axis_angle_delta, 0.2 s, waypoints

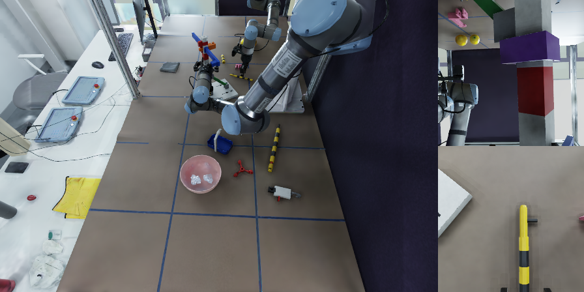R 248 -212 46, 8 -4 -100, -36 -93 1, 40. L 475 -5 286, -5 -100 0, 100 -5 -1, 57. Camera 360 1117 1016, 3 -58 -82, -100 -4 -2

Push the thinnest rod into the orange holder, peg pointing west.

right position: 0.1 -0.2 -1.2; rotation: -0.85 0.44 -0.29 0.2; gripper: 4.1
left position: 0.0 0.0 0.0; gripper: 5.7
